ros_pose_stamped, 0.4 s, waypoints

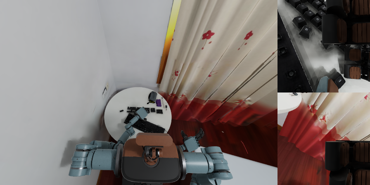R 276 -411 142, 78 1 -62, -4 100 -2, 145, tips -79 -43 124, -125 -204 92, -101 -217 86, -14 -82 62, 6 -92 53. L 509 10 12, 16 25 -96, 92 -38 5, 27, tips -72 81 102, -72 115 108, -50 128 108, -12 82 61, 8 92 54. Camera -103 67 1176, 64 1 -77, 3 -100 1
right_pose: {position: {x: 0.2764, y: -0.4106, z: 0.1417}, orientation: {x: -0.022, y: 0.900, z: -0.003, w: 0.435}}
right_gripper: {position: 0.1445}
right_thumb: {thumb_x: -0.0786, thumb_y: -0.0425, thumb_z: 0.1237}
right_index: {index_x: -0.1253, index_y: -0.2038, index_z: 0.0919}
right_middle: {middle_x: -0.1005, middle_y: -0.2171, middle_z: 0.0863}
right_ring: {ring_x: -0.0142, ring_y: -0.0818, ring_z: 0.0617}
right_little: {little_x: 0.0055, little_y: -0.0918, little_z: 0.0527}
left_pose: {position: {x: 0.5089, y: 0.0105, z: 0.0123}, orientation: {x: -0.820, y: -0.553, z: -0.136, w: 0.060}}
left_gripper: {position: 0.0268}
left_thumb: {thumb_x: -0.0721, thumb_y: 0.0808, thumb_z: 0.1020}
left_index: {index_x: -0.0720, index_y: 0.1148, index_z: 0.1080}
left_middle: {middle_x: -0.0501, middle_y: 0.1278, middle_z: 0.1084}
left_ring: {ring_x: -0.0121, ring_y: 0.0823, ring_z: 0.0610}
left_little: {little_x: 0.0083, little_y: 0.0920, little_z: 0.0540}

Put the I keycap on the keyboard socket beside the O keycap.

right_gripper: {position: 0.1439}
right_thumb: {thumb_x: -0.0786, thumb_y: -0.0427, thumb_z: 0.1236}
right_index: {index_x: -0.1255, index_y: -0.2041, index_z: 0.0915}
right_middle: {middle_x: -0.1007, middle_y: -0.2174, middle_z: 0.0860}
left_pose: {position: {x: 0.5086, y: 0.0113, z: 0.0115}, orientation: {x: -0.821, y: -0.552, z: -0.137, w: 0.061}}
left_gripper: {position: 0.0146}
left_thumb: {thumb_x: -0.0715, thumb_y: 0.0827, thumb_z: 0.0999}
left_index: {index_x: -0.0703, index_y: 0.1104, index_z: 0.1058}
left_middle: {middle_x: -0.0453, middle_y: 0.1143, middle_z: 0.1020}
left_little: {little_x: 0.0083, little_y: 0.0919, little_z: 0.0538}
